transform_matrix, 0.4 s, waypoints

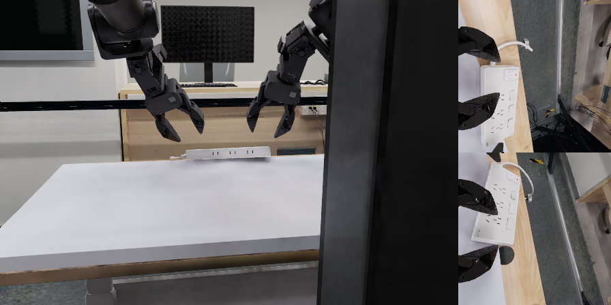R 546 -52 67, 50 17 -85, -10 -96 -25, 55. L 579 137 59, 47 -45 -76, -28 -89 35, 56. Camera -459 200 242, 96 -15 -22, -16 -99 0
right matrix: 0.864 -0.095 0.495 0.546 -0.204 -0.964 0.171 -0.052 0.461 -0.249 -0.852 0.067; gripper: 0.055
left matrix: 0.834 -0.283 0.474 0.579 -0.049 -0.893 -0.447 0.137 0.549 0.349 -0.759 0.059; gripper: 0.056

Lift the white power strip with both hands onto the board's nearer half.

right matrix: 0.862 -0.096 0.497 0.546 -0.205 -0.964 0.170 -0.053 0.463 -0.249 -0.851 0.059
left matrix: 0.833 -0.286 0.474 0.579 -0.052 -0.893 -0.447 0.133 0.551 0.348 -0.759 0.050; gripper: 0.055
